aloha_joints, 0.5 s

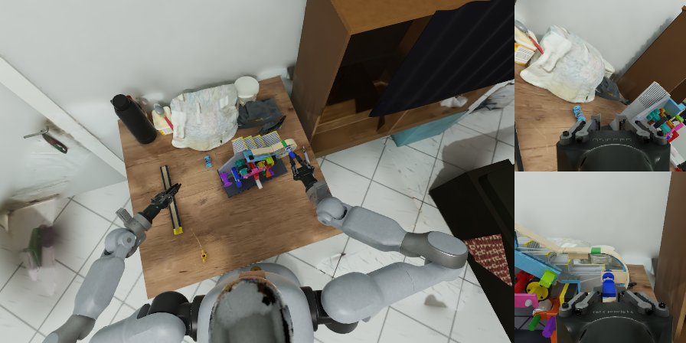R joints -7 19 -66 119 69 10 31, 550 -191 191, 91 32 -26, 34 -94 2, 19. L joints -66 26 129 -109 -93 12 23, 461 287 173, 76 -59 -25, -33 -70 64, 24. Camera 78 -21 1264, 36 -2 -93, -8 -100 -1
[-1.150, 0.461, 2.254, -1.900, -1.620, 0.214, 0.409, 0.23, -0.125, 0.333, -1.146, 2.075, 1.213, 0.181, 0.547, 0.18]

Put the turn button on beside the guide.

[-1.150, 0.461, 2.254, -1.900, -1.620, 0.214, 0.409, 0.23, -0.118, 0.355, -1.140, 2.057, 1.220, 0.174, 0.549, 0.00]
